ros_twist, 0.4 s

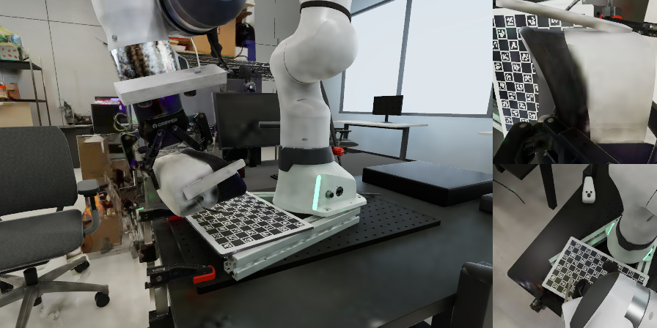R 289 57 149, -24 -6 -97, 96 16 -24, 81. Camera 349 528 273, -36 -91 -21, -93 36 0

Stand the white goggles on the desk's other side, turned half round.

twist: {linear: {x: -0.030, y: 0.220, z: -0.013}, angular: {x: 0.16, y: -0.15, z: 1.17}}
gripper: {position: 0.050}
